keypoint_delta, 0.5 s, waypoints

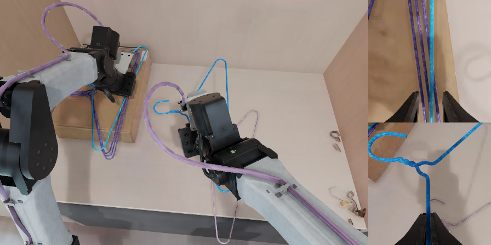R 23 519 301, -24 70 67, 94 0 33, 4. L -180 589 484, 10 89 44, 98 0 -22, 22. Camera 705, 0 85 52, 100 0 0

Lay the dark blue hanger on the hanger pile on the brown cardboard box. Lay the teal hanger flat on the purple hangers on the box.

R500500500504500502496500499 L495448487508502494492503498
